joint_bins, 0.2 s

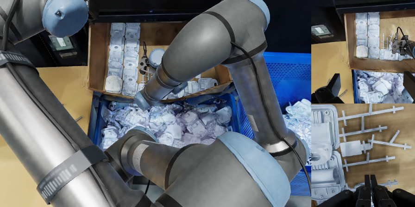R joints -47 -132 -112 -5 71 -44, 622 57 -15, 49 -1 -87, 87 -13 48, 3. L joints -44 -53 -109 -84 70 40, 374 281 485, 52 3 -86, 1 -100 -3, 88. Camera -146 22 856, 55 5 -83, 5 -100 -3

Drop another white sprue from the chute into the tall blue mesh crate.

128 129 127 128 128 128 0 128 128 128 128 128 128 255
